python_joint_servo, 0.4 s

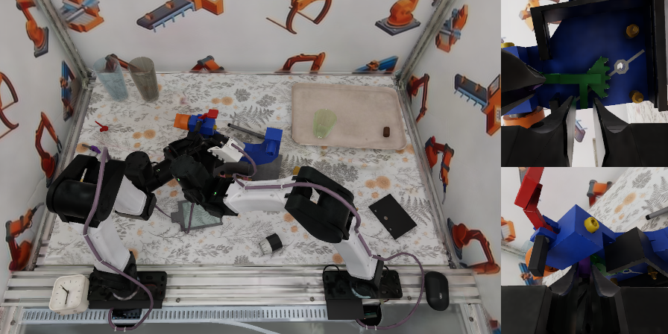R joints 66 122 81 26 73 62, 352 119 180, 99 -12 -8, -14 -67 -73, 11. L joints -11 103 20 77 41 101, 372 152 132, 63 -77 -7, 3 12 -99, 18. Camera -172 7 954, 49 -2 -87, -1 -100 2
right.servo_j([1.161, 2.137, 1.413, 0.462, 1.270, 1.074])
right.gripper.move(0.011)
left.servo_j([-0.194, 1.795, 0.340, 1.345, 0.714, 1.760])
left.gripper.move(0.018)

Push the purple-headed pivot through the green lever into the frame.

right.servo_j([1.157, 2.136, 1.410, 0.467, 1.266, 1.071])
right.gripper.move(0.026)
left.servo_j([-0.191, 1.793, 0.341, 1.342, 0.701, 1.760])
